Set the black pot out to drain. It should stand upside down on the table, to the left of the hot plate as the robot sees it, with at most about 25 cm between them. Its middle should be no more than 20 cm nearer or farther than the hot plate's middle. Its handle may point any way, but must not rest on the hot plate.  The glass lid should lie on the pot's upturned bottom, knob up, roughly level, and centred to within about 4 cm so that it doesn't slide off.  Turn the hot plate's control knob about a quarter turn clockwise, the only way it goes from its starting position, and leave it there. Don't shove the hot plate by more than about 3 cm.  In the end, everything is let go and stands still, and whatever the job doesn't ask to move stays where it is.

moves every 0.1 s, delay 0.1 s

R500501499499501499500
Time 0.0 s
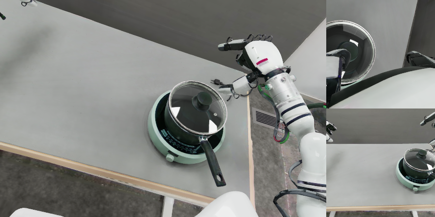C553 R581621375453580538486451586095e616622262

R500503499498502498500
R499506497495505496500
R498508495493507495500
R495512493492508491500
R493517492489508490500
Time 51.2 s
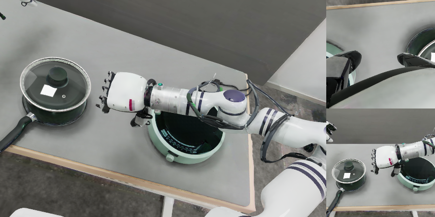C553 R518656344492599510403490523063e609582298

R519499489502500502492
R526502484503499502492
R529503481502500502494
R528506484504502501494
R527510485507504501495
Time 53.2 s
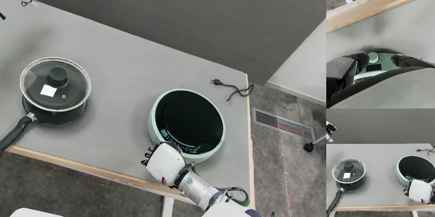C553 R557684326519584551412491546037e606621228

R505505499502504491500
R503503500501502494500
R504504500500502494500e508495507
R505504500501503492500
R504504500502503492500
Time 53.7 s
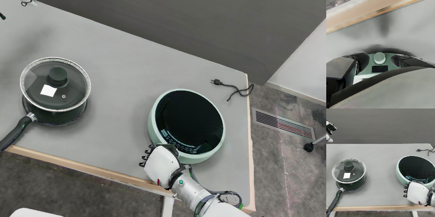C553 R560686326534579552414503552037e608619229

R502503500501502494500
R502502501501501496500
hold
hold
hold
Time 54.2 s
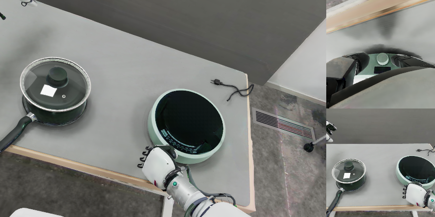C553 R561688326541575552416508554037e611618233

hold
R501502501e503499506
R502504502500500499500e504500508
R504506506e505502512
R504507509500500498500
R503505507
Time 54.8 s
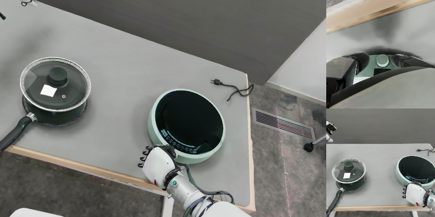C553 R562689327542575552416509554037e612618236

R503504506e499505502
R503504506e496507497
R503504506
R502502504
R502502504
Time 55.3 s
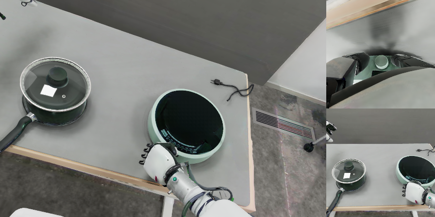C553 R563691330542574552417510554037e613620239

R503502505
R503501505
R502500503e503499505
R501500502e503498506
R501500502500499499465
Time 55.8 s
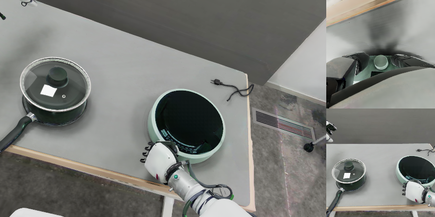C553 R564692332542575551417509554036e613620240

R501500502500500499465
R502500502500500499478
R502499502500500500483e497503495
R502499502500500500483e494505491
R502499501500501500483
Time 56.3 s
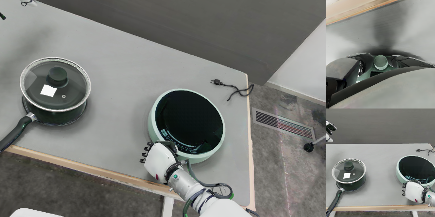C553 R564692332542575552416511553022e614620241

R502499501
R502499501e498502498
R502499502e497503496
R501499502
R501499502
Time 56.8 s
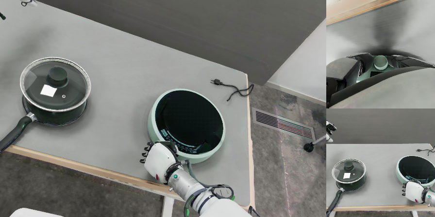C553 R564692332542575551416511553022e614620241

R502499502
R502499502
R502499501
R502499501
R502499502
R501499502
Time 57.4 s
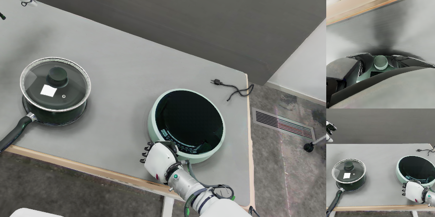C553 R564692332542575551416511553022e613620240

R501499502
R501499502
R502499502
R502499501
R501499501501500501490
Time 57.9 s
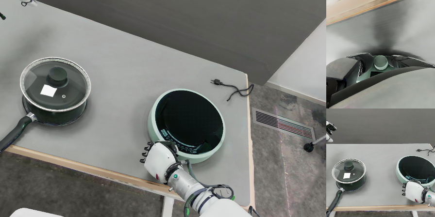C553 R564692332542575551416511554022e613620241

R501499502502501502490
R501500501503501505490
R501500501503501507490
R502500500504501510490
R502500500504501512490
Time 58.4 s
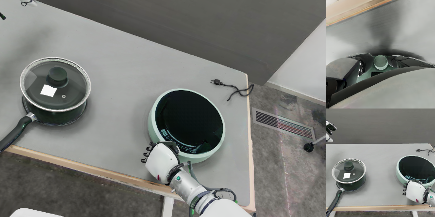C553 R563692332536576554415502553022e604627230

R502500500505501513490
R501500501505501513490
R501501501504501513490
R501500501504501513490
R502500501505501512490
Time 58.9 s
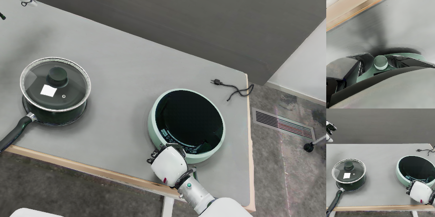C553 R564692332521577560417482553022e592635224

R502501501505501512490
R501501500505500513490
R501501500504500513490
R502501501504500512490
R502501501505500512490
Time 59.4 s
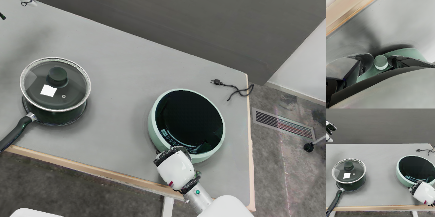C553 R563692332503574567424459550022e587641228

R502501500505500512490
R502501501505501512490
R501501501504501511490
R501501501503500510490e502507516
R502501501502500507490e503504512
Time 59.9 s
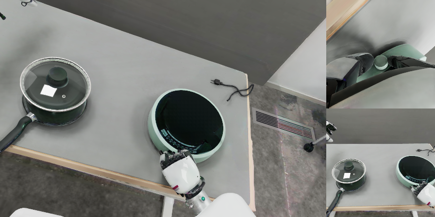C553 R564692332489568573434440545022e586647235

R502501501501500504490
hold
hold
hold
hold
